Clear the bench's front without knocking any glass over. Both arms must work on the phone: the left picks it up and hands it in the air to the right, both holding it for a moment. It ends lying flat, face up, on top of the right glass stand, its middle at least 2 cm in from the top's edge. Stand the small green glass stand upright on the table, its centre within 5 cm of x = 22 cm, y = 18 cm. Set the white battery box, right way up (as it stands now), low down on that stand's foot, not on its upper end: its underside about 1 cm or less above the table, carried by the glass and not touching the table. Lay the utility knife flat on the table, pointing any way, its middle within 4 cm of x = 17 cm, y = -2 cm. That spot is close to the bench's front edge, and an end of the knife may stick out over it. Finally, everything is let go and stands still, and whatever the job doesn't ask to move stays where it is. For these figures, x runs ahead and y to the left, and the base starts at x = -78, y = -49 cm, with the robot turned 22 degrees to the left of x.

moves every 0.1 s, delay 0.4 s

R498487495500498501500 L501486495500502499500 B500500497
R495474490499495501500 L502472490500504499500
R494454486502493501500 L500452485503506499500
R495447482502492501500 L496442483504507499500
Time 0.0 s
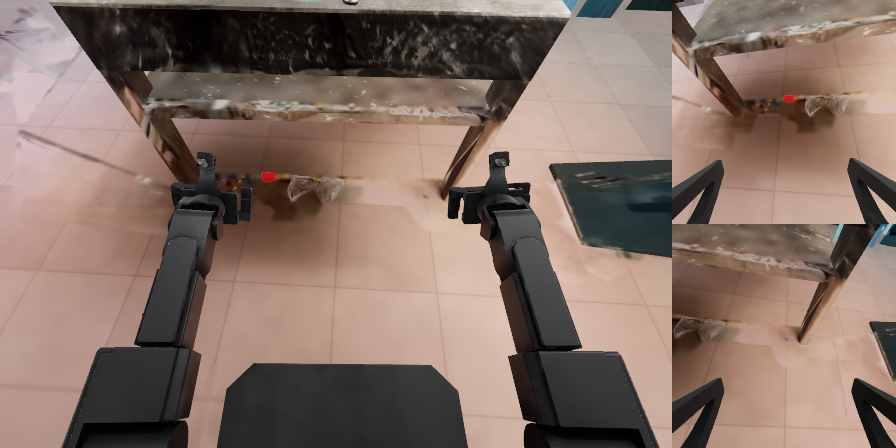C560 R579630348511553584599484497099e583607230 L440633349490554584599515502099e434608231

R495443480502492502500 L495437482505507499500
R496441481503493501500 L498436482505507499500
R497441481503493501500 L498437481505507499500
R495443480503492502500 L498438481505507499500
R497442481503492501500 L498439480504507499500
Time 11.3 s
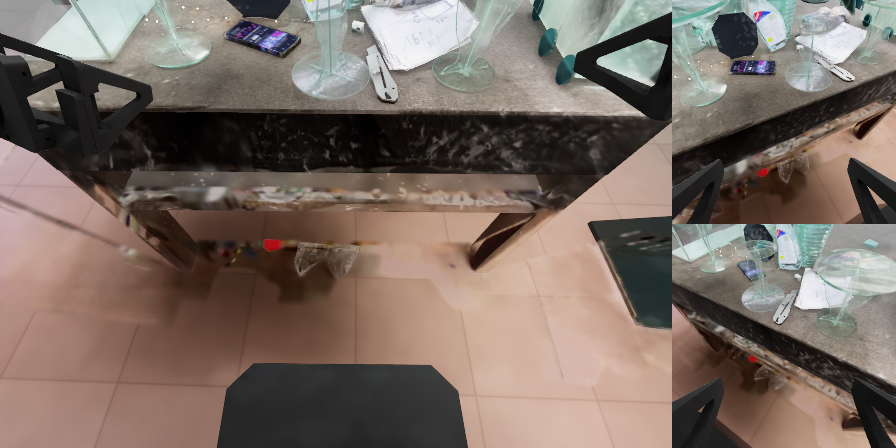C560 R561537315457550576587500549099e630565248 L445547318538545581591500457099e385575236

B520506499
B520506499
B520506499
B520506499
B521506499
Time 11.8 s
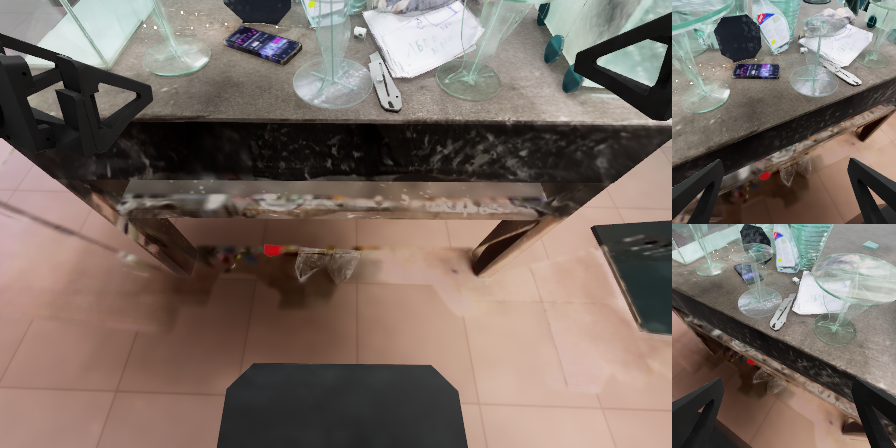C560 R563538315457550575587500550099e633567249 L447548316537545581591500458099e388577233

B521506500
B521506500
B520506499
B520506499
B520506499
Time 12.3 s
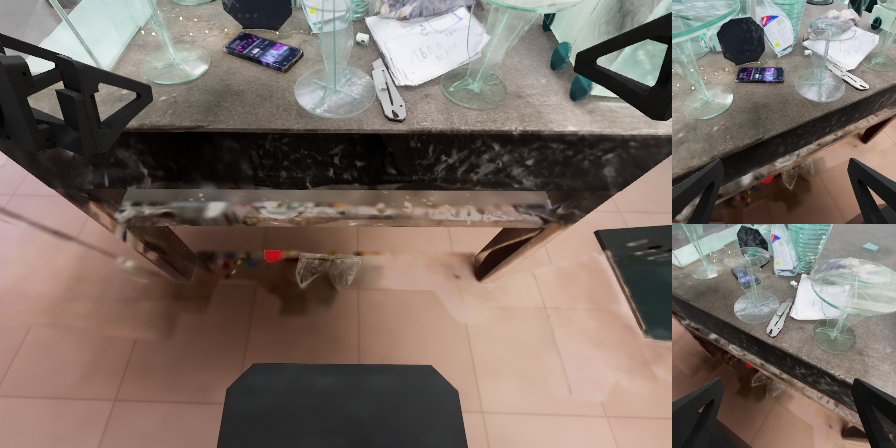C559 R562535318457550576587500549099e631564251 L446545321538545581590500457099e386574238

B520506499
B520506499
B520506499
B520506499
B520505499
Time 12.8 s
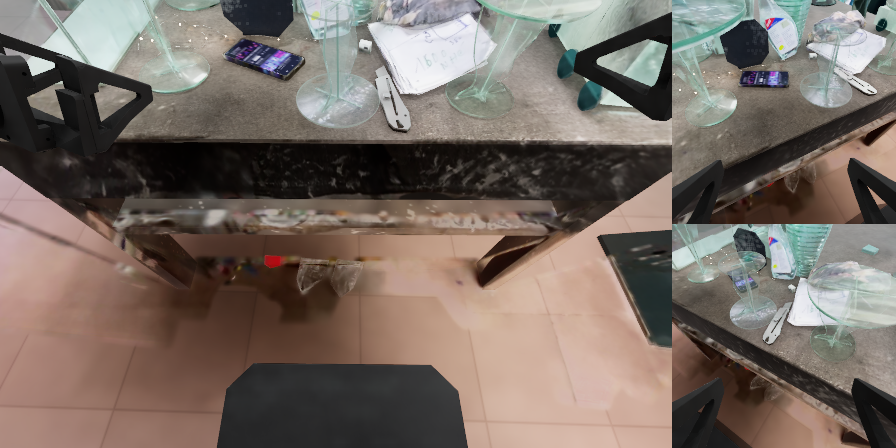C560 R561535315458550576587500549099e630564247 L445545318539545581590500457099e384574237

B516504500
B511503500
B506502500
hold
hold
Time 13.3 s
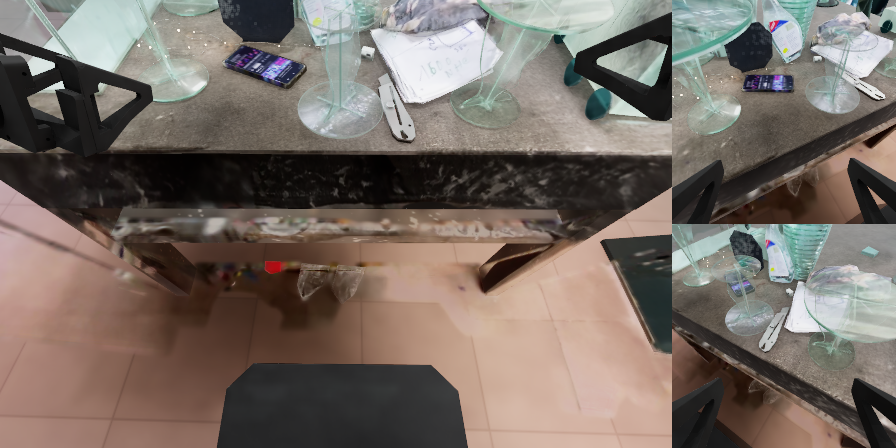C560 R560536317458550576587500549099e630565249 L445546320538545581590500457099e384575237

hold
L505508511
L511516522499499501500
L515522529
L519522530498500498500e514510525
L517523530497499498500e514509523
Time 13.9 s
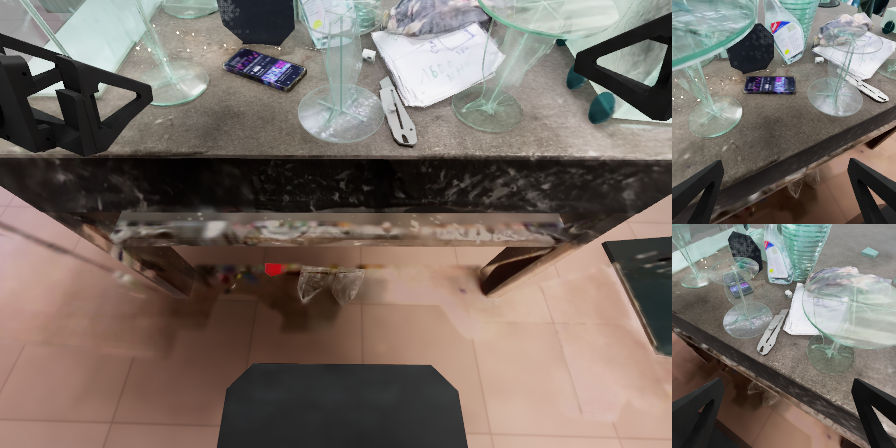C560 R561536314457550575587500550099e631565248 L446546317537545581591500458099e386575235

L516522530
L518521531498499499500
L518523530
L519523530499499500500
L518524530
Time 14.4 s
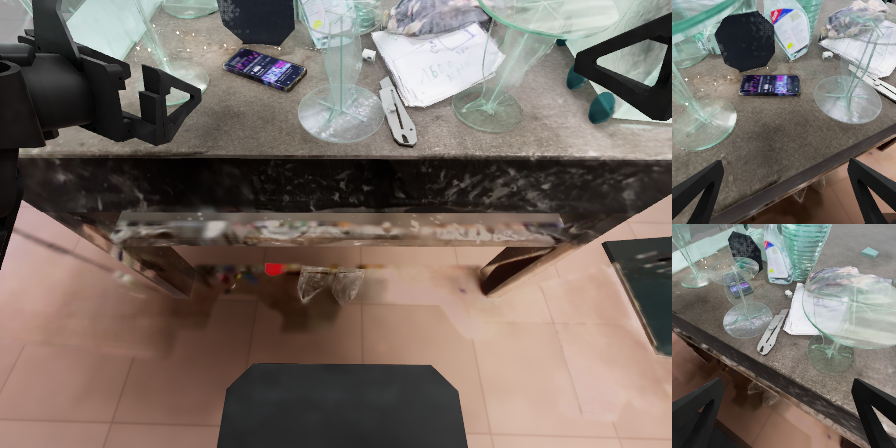C560 R561536314457550575587500550099e631565248 L452555329535547581592502460099e390577243

L520524529498499501500
L518522530
L519521531499499501500
L517522531499498502500
L519522532498499502500
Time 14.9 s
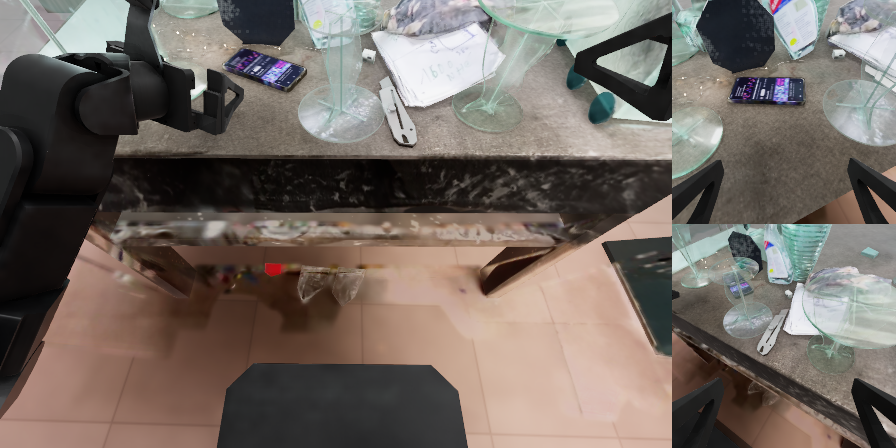C560 R561536314457550575587500550099e631565248 L459565343531548582593503462099e399581253

L518519534498499502500
L516517535498499502500
L515514536497499503500
L515511537496499503500
L515507538497499503500
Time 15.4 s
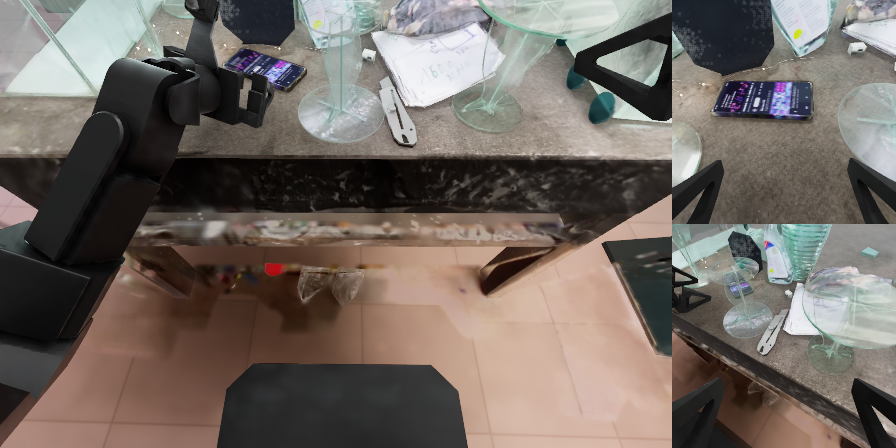C560 R561536314457550575587500550099e631565248 L465574356527549582593507465099e406583261

L514502535497499503500
L513501529496499503500
L512498524497500502500
L511497519498500502500
L509500513
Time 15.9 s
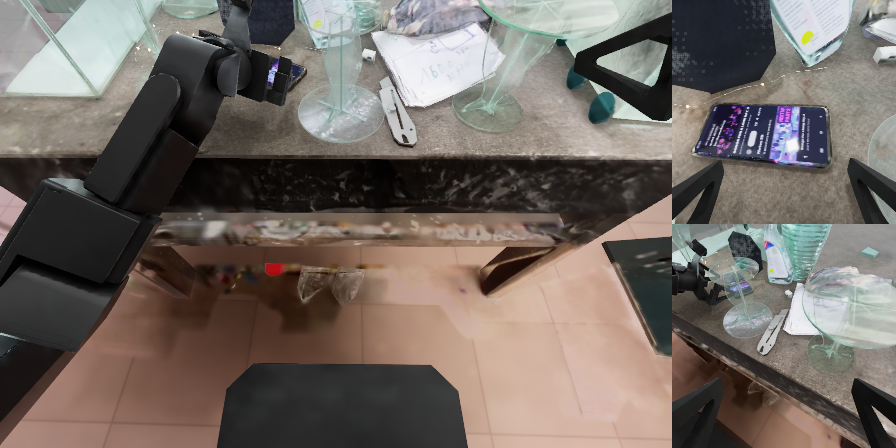C560 R561536314457550575587500550099e631565248 L470579374523554581594511467099e416579275

L512502510
L514503508
L514503507
L513501507499501500500
L512501507
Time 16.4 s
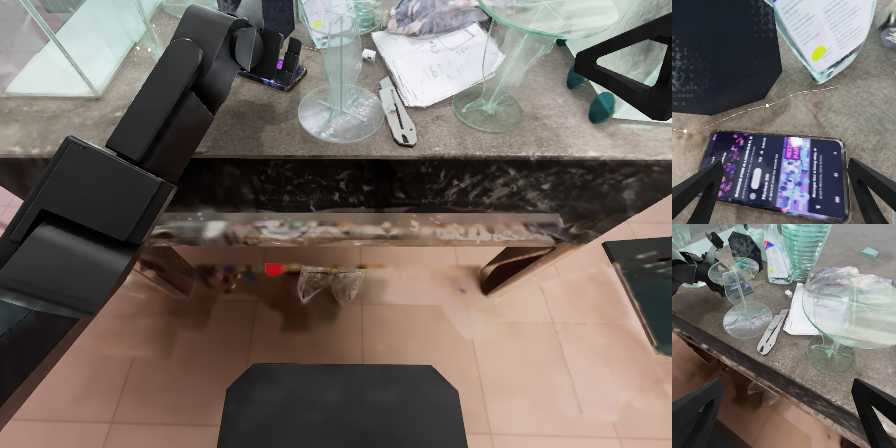C560 R561536314457550575587500550099e631565248 L472578383519557580594514468099e420575283

L513500507
L513501506
L511501504
L509500502
L509498501
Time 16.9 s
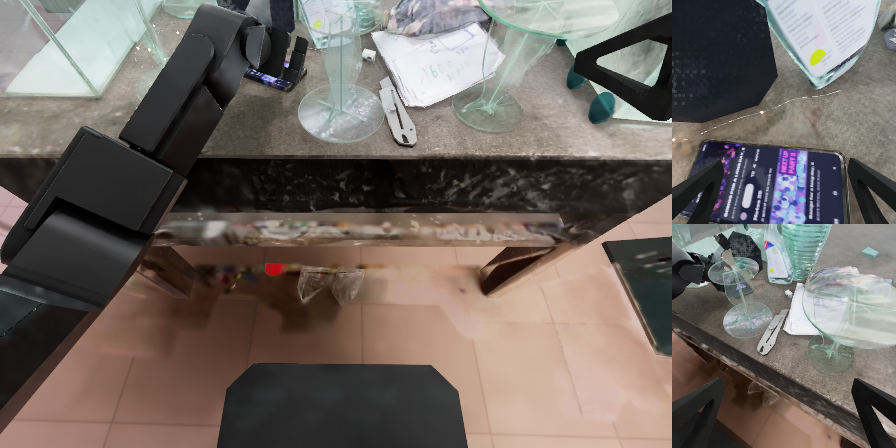C560 R561536314457550575587500550099e631564248 L474580386519559579594513468099e423573286

L509498501
L508498500
L503499500
hold
hold
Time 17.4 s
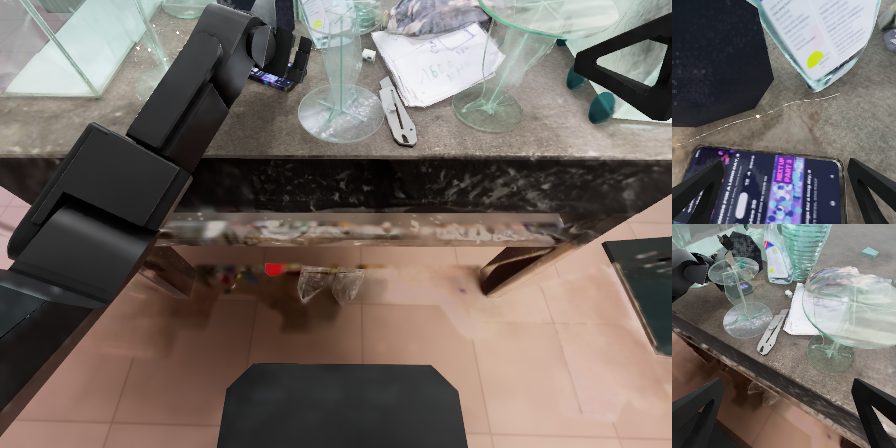C560 R561536314457550575587500550099e631564248 L476580388519559579594513467099e425573287

L504506507
L507513514
L507518511
L503519505
L499512501
L499507499
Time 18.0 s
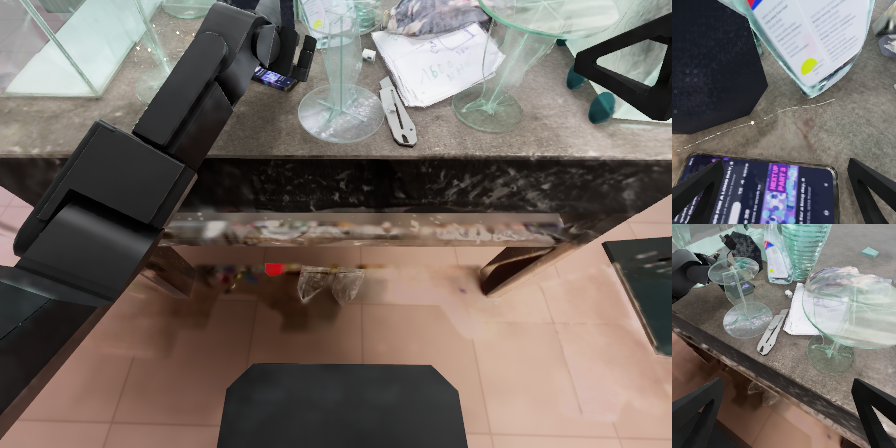C560 R561536314457550575587500550099e631564248 L478580389520558579593513467099e426573288

L501504499
L502503499
L495503495499496500500
L489504492499492500500
L488503487500491499500
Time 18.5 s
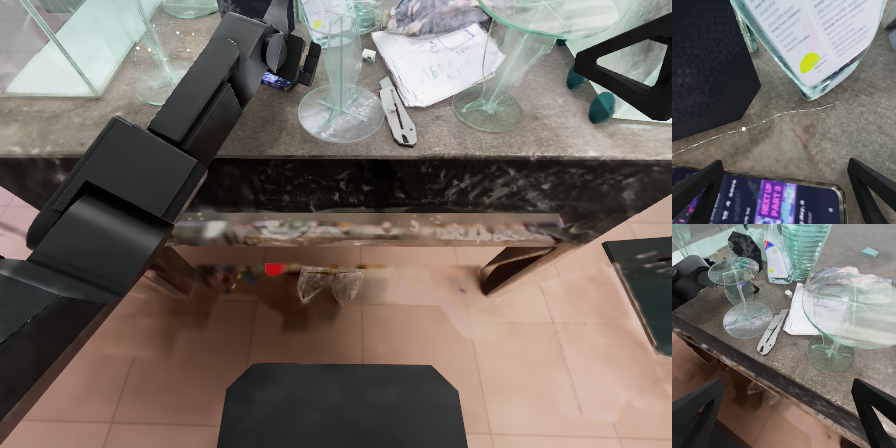C560 R561536314457550575587500550099e631564248 L479585392519558579594513467099e429573289

L488503483500490499500
L487504481500489499500
L487503481500490499500
L487503482499490499500
L486503482499489499500
L487503482500489498500
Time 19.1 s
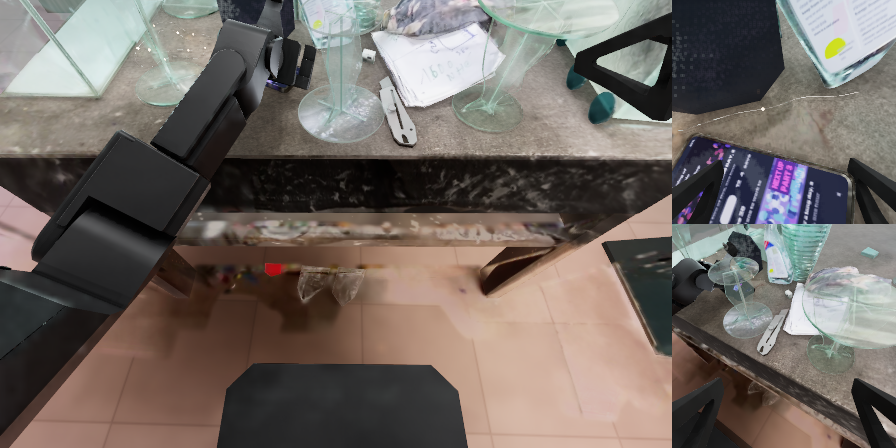C560 R561536314457550575587500550099e631564248 L475585389508558581597515479099e429575287

L488504481500489498500
L488504481499489499500
L489504481499490499500
L490503481500490499500
L490504480500489498500
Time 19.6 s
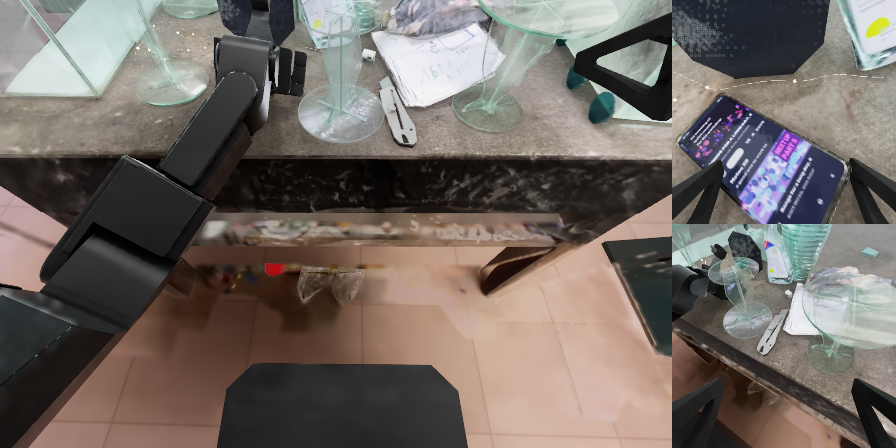C560 R561536314457550575587500550099e631564248 L468585380491558581599515500099e429581282

L493504481499490498500
L495504484499492499500
L497504490500496499500
L500504494e504507493
L501503496e504506495
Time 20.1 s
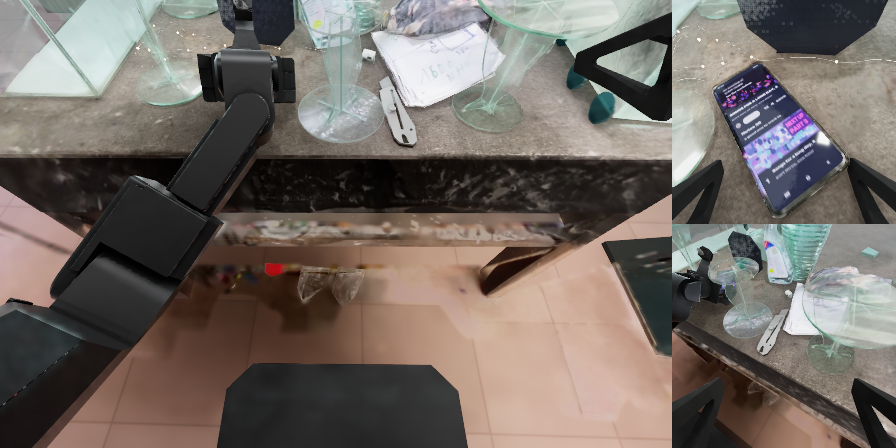C560 R561536314457550575587500550099e631564248 L461585372474558577597515521099e431584279

L502502498501498496500
L503500501503497495500
L504498503505496493500
L502498505505495492500
L500500504503495493500
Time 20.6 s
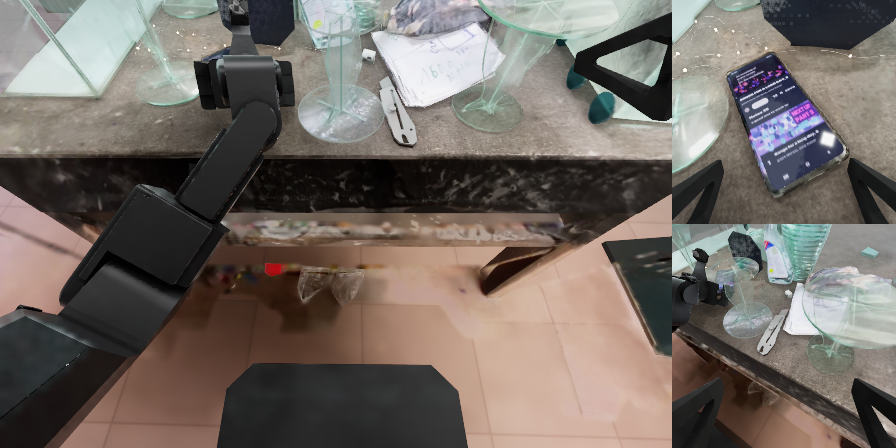C560 R561536314457550575587500550099e631564248 L461585370470558576595515526099e433586278

L500502504502496494500
L499501502502497496500
L497503500500498497500
L497502500
L496502500
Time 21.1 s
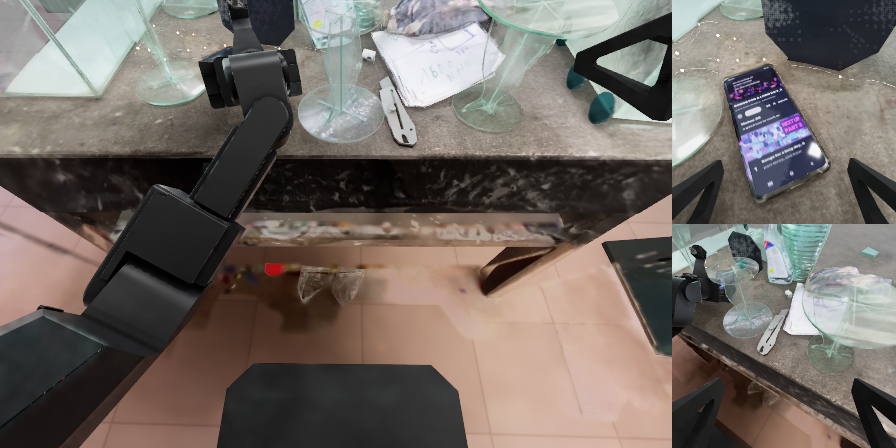C560 R561536314457550575587500550099e631564248 L463582372471553580595504532099e438588278

L496502500
L497502500
L498502499
L499502499
L499502499
hold
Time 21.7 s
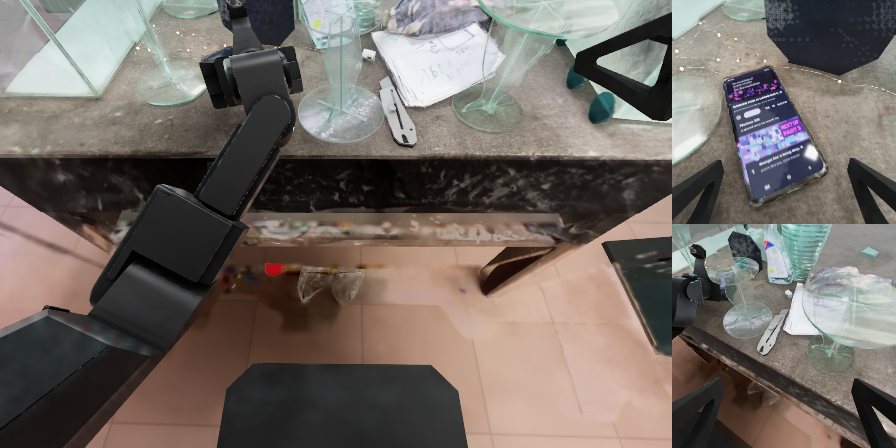C560 R561536314457550575587500550099e631564248 L463582372471553580594501534099e439588278

hold
hold
hold
hold
L495499506502495501500
L490499512503491502500
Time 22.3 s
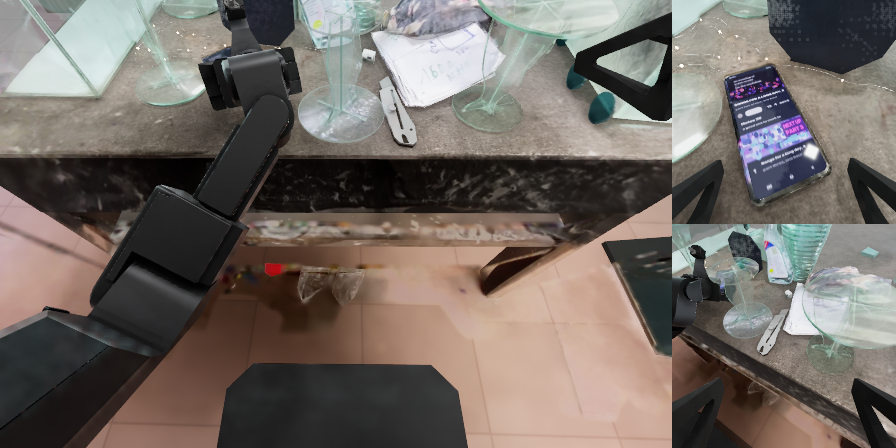C560 R561536314457550575587500550099e631564248 L463583372471553579594500534099e440588278

L493501511501493502500
L494498512502494502500
L491497511503494502500
L493500511502494502500
L495498508501496501500
L498500506
L498500505
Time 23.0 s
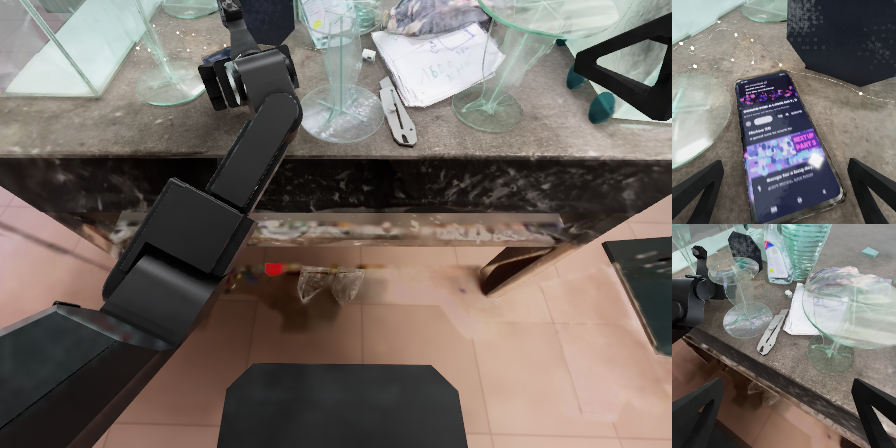C560 R561536314457550575587500550099e631564248 L459584375462550577590500544099e443587280

L498503505
L499504505
L499504504
L500502502
hold
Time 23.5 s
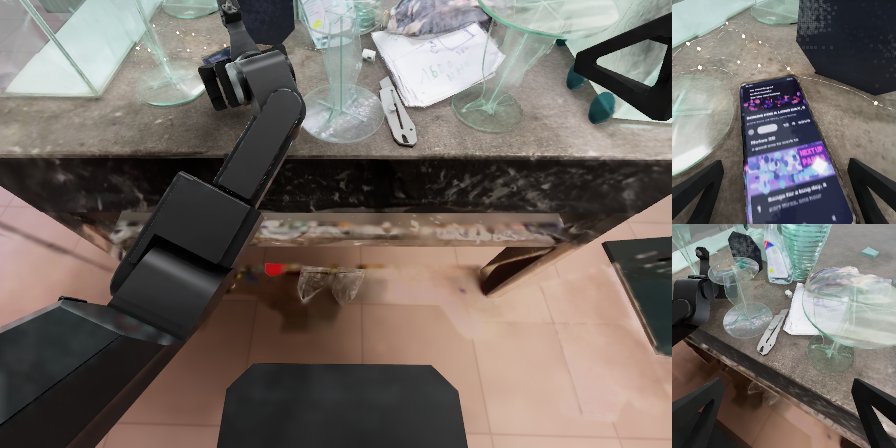C560 R561536314457550575587500550099e631564248 L457586378458549576587500549099e445587281

hold
hold
hold
hold
hold
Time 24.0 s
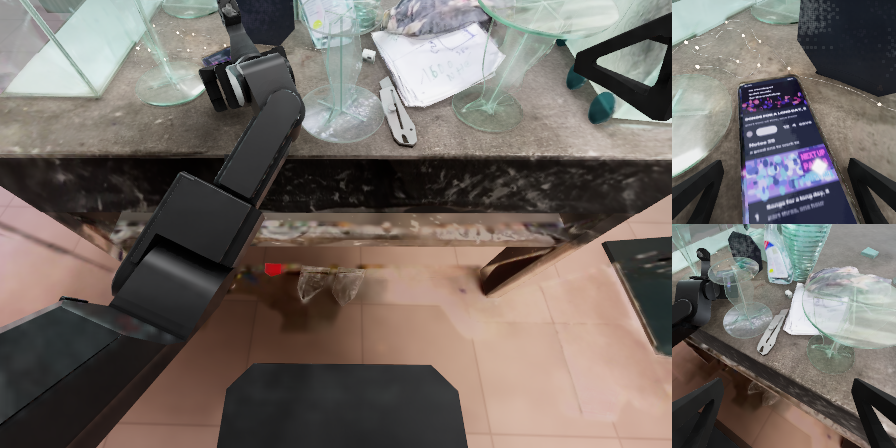C560 R561536314457550575587500550099e631564248 L457587379457548576587500549099e445587281

hold
L500501501500499501460
L500501501500500501460
L499501500500500500469
L496500499500499501478
L497500499500499500479
L499500499500500500479
hold
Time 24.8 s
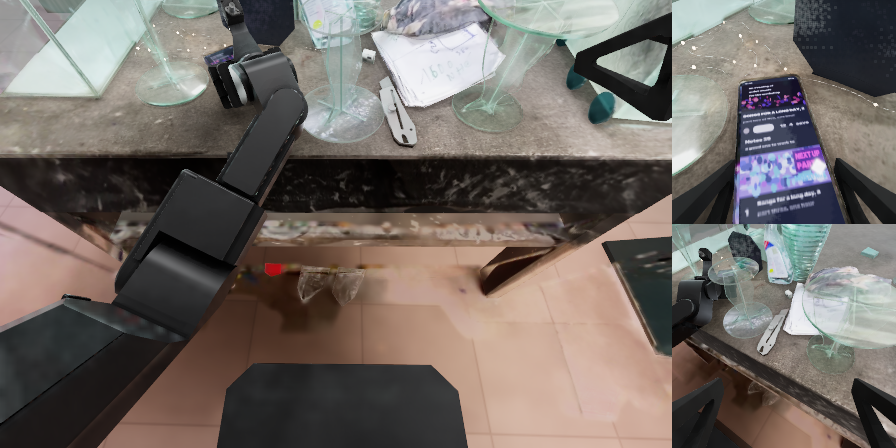C560 R561536314457550575587500550099e631564248 L458587379457548576587500549077e446586281

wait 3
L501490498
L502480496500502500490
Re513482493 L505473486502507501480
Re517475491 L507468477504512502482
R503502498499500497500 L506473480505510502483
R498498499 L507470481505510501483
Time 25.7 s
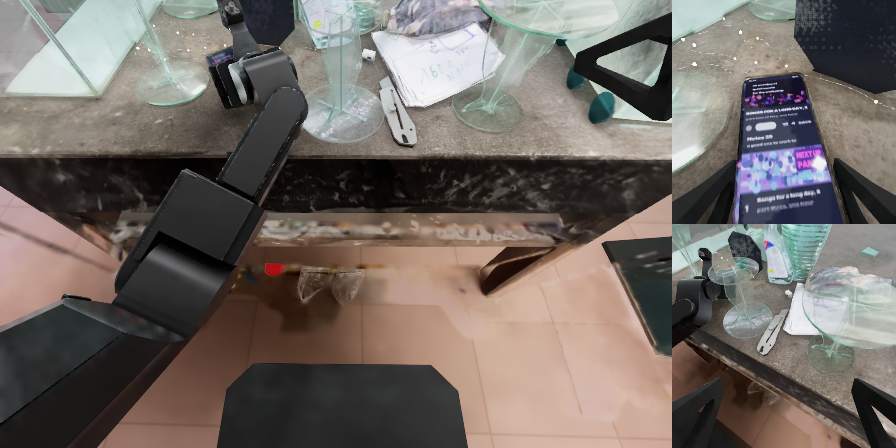C560 R561536314457550575587500550099e631564248 L458587378458551575587500549075e445587281

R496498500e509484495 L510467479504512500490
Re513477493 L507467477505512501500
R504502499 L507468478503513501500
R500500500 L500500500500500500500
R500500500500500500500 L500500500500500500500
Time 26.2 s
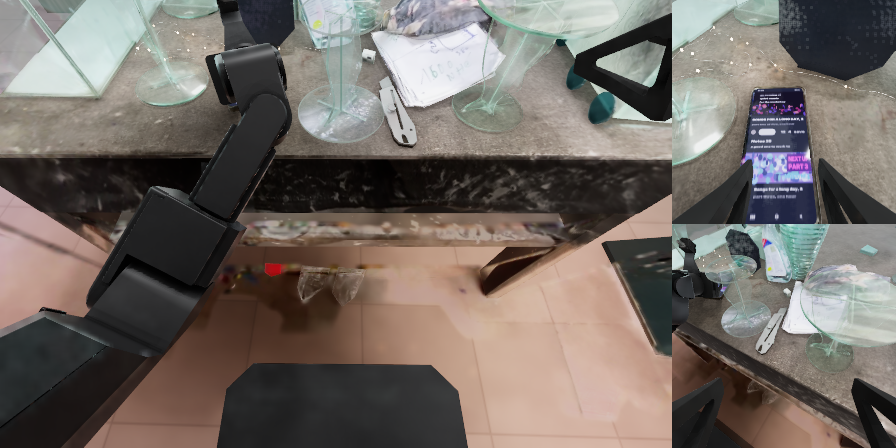C560 R561536315456550575587501550099e635559246 L462577369470552580594500535052e438588277

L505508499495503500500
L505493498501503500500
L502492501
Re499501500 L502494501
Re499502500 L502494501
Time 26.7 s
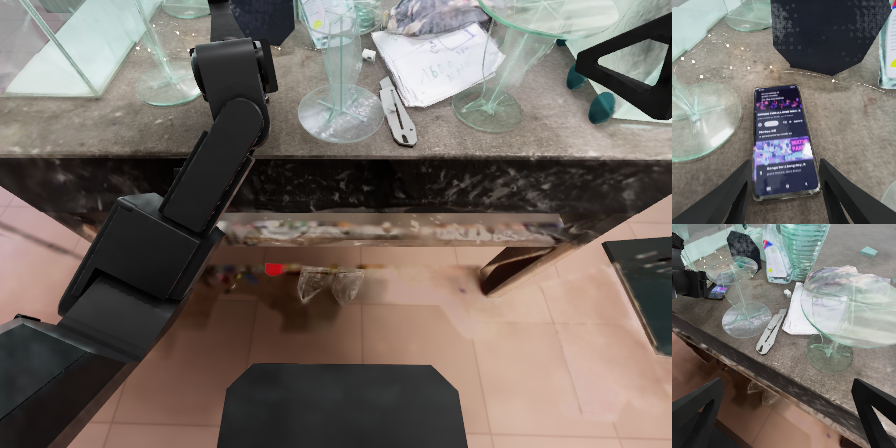C560 R562536314457550575587500549099e637555245 L462574363478553582597501526053e432588275

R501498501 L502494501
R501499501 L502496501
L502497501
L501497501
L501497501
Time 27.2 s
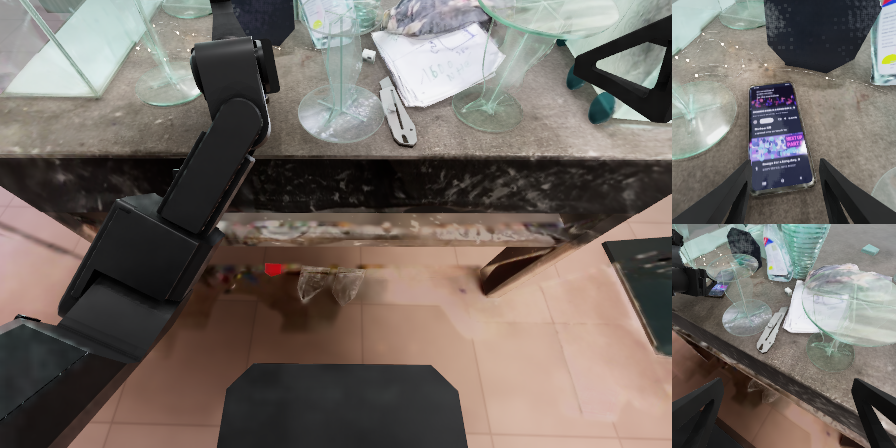C560 R561536314457551575587499550099e637554245 L463574363479554582597500525053e432588275

L501498500
hold
hold
hold
hold
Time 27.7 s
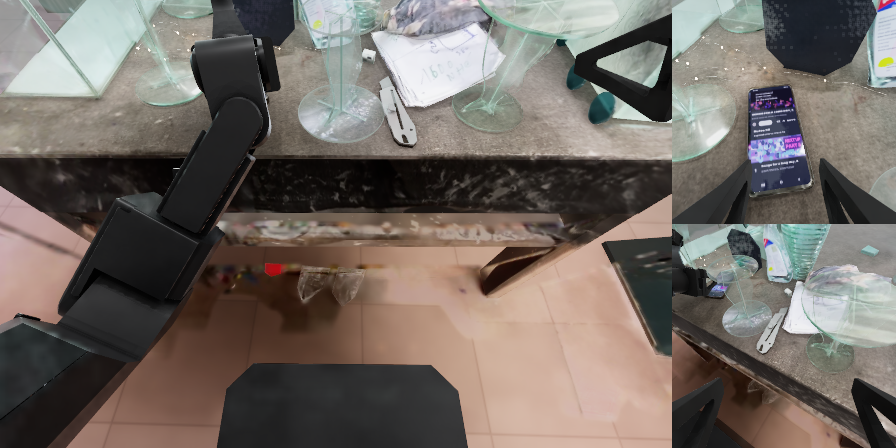C560 R561536314457551575587499550099e637554245 L464573363479553583597500524053e432588275

L496504503500495500540
L494507505501492500540
L495511506500493499534
L499511505499496499514
L498510505498497499505
L497510505499497500500
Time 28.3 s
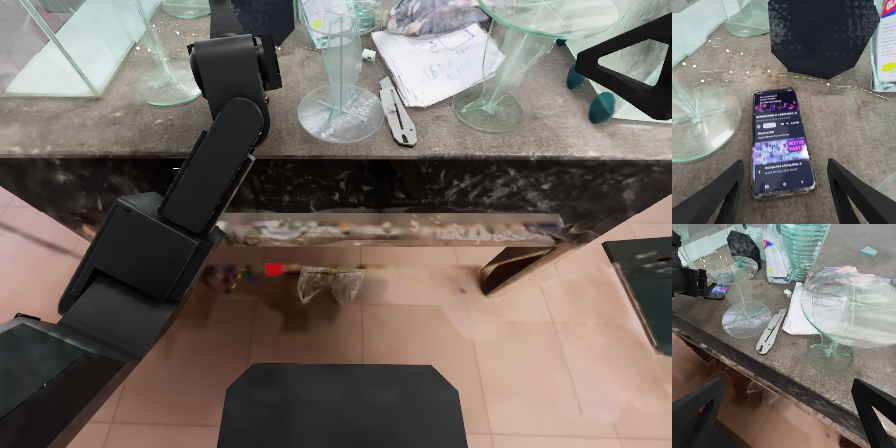C560 R562536314457550575587499549099e637555245 L462572363476551583596501528076e432588276

L497509505499497500500e511505498
L497510505499497499500e511506497
L498509503499497498500
L498510500497498499500
L498508499
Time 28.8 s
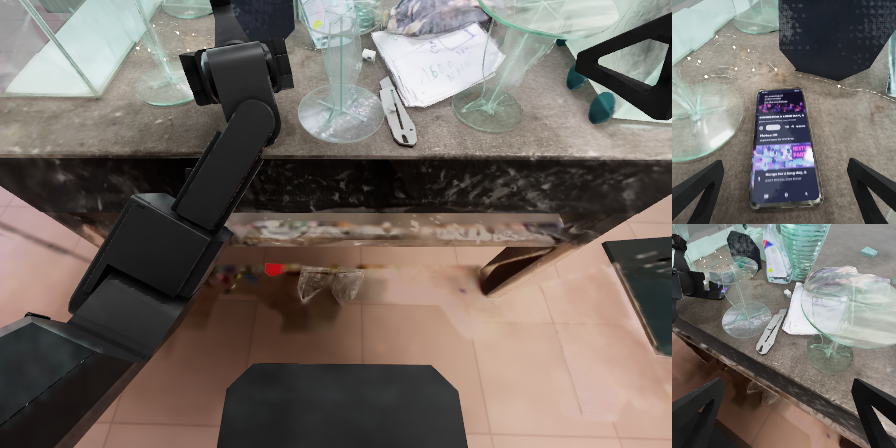C560 R562536314457550575587499549099e637555245 L461575366471550582595501533099e434588276

L498506500
L498505500
L498505500
L499504500
L500504500
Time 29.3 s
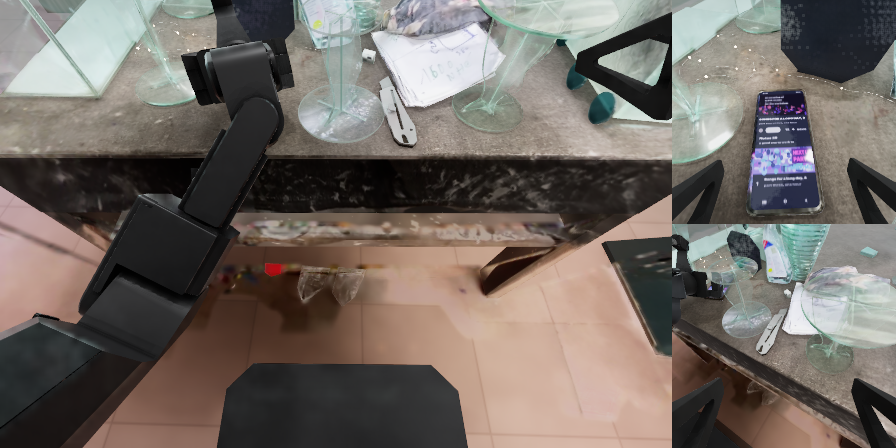C560 R562536314457550575587499549099e637555245 L461576367470550581594500534099e437589276

L500502500
hold
hold
hold
L498505506
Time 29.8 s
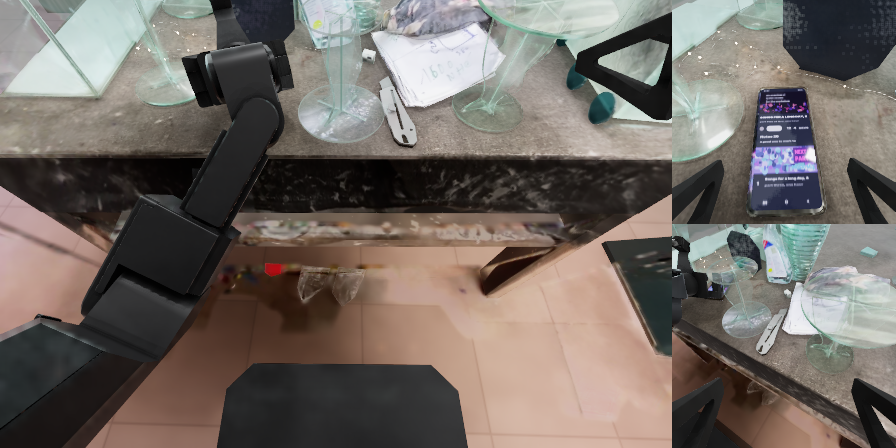C560 R562536314457550575587499549099e637555245 L460577367470551580594500535099e437589276

L496509510
L496512510
L497509508
L498508507
L499507505
L499505504
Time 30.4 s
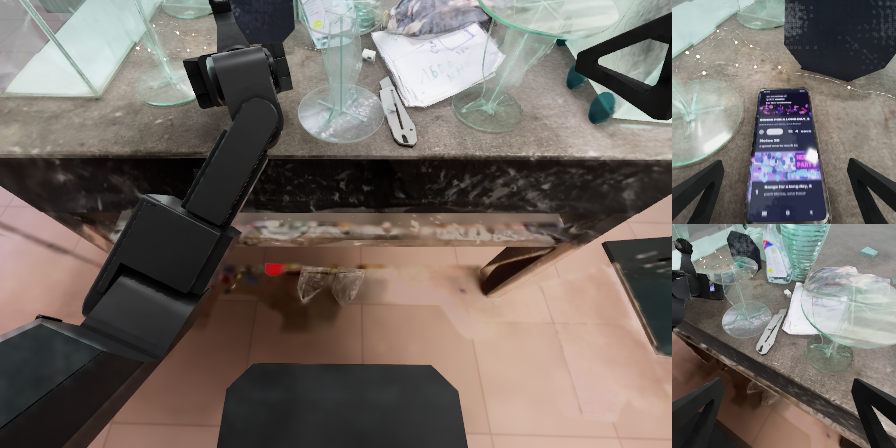C560 R562536314457550575587499549099e637555245 L459579369469551580593500536099e437589275

L501505502
L501507502
L501509502
L500510501
L500506500
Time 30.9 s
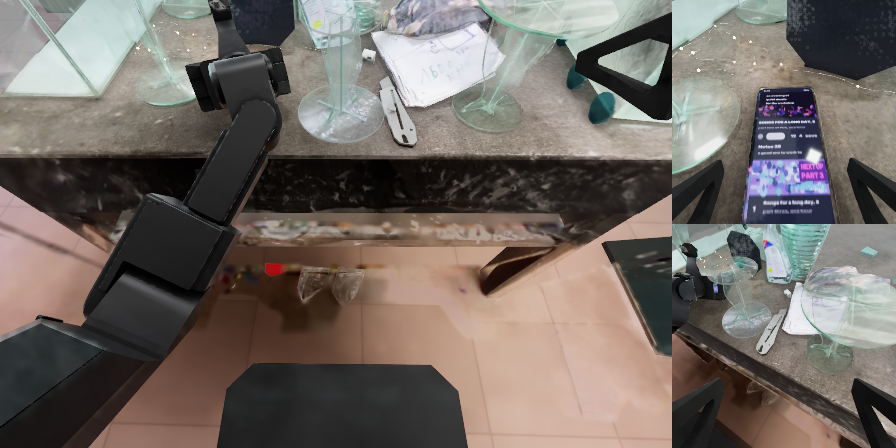C560 R562536314457550575587499549099e637555245 L458582371469551580593501536099e437590275

L501502500
hold
hold
hold
hold
